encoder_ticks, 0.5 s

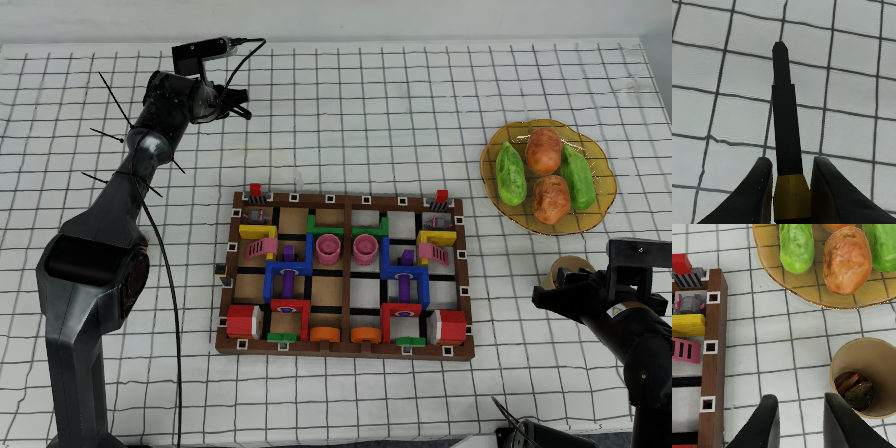R joints -19 42 -43 12 55 -16, 205 -324 239, 66 -7 -75, -10 -99 0, 18. L joints -13 130 -117 6 47 -25, 575 174 123, 56 -3 -83, 12 -99 12, 15. Camera 0 -2 866, 42 -3 -91, -4 -100 2
1834,2523,1562,2184,2673,1863,18,1904,3530,714,2115,2580,1765,15

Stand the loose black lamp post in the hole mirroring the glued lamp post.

1834,2523,1562,2184,2673,1863,19,1775,3489,729,1930,2585,1494,0
